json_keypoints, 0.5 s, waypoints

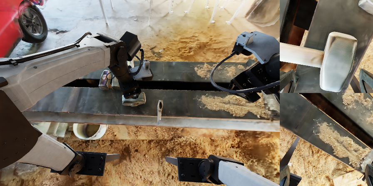R 244 -285 266, 29 -4 -96, 57 -79 21, 98. L 299 49 96, 4 -21 -98, -93 -37 4, 84. Camera 51 -6 549, 45 4 -89, 5 -100 -2
{"right": {"points": [209.7, -279.9, 381.1, 210.7, -238.0, 254.1, 278.1, -331.5, 278.4]}, "left": {"points": [294.4, 74.0, 213.5, 250.9, 29.5, 98.5, 346.9, 68.3, 93.9]}}

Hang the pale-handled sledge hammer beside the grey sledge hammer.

{"right": {"points": [209.4, -279.3, 381.8, 210.6, -237.6, 254.7, 278.7, -330.9, 279.6]}, "left": {"points": [279.2, 68.5, 222.7, 232.2, 29.6, 107.0, 334.5, 50.5, 105.5]}}
